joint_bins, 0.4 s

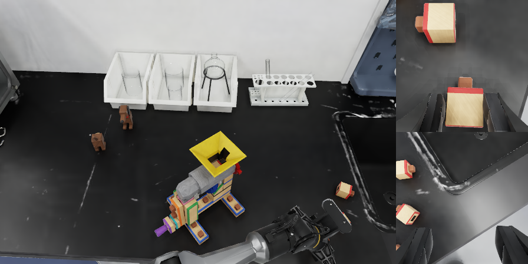R joints -30 67 -53 1 52 -1, 241 -434 194, 47 -24 -85, -47 -88 -1, 50. L joints -64 147 -130 -6 42 5, 276 -274 34, 24 -55 -80, -92 -40 0, 31. Camera -1 24 766, 65 3 -76, 5 -100 0

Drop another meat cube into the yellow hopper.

144 153 114 127 137 108 144 134 97 150 127 141 130 0
